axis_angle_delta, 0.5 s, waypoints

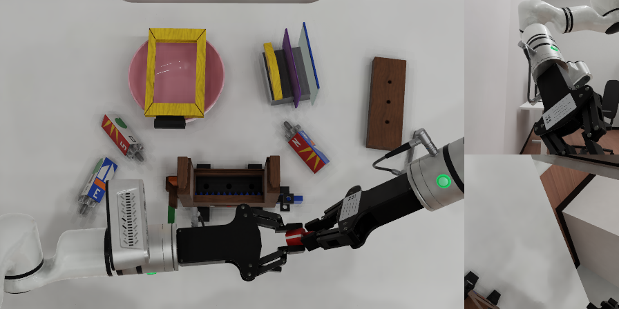R 269 -93 225, -28 75 -60, -70 27 66, 20. L 266 -67 209, 9 -100 -4, -99 -9 6, 19. Camera 165 5 950, 27 0 -96, 0 -100 0

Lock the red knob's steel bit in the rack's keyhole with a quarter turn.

right position: 3.4 -3.9 3.7; rotation: -0.41 -0.90 0.13 0.4; gripper: 5.9
left position: 0.0 0.9 0.3; rotation: -0.93 0.23 0.28 0.1; gripper: 0.0
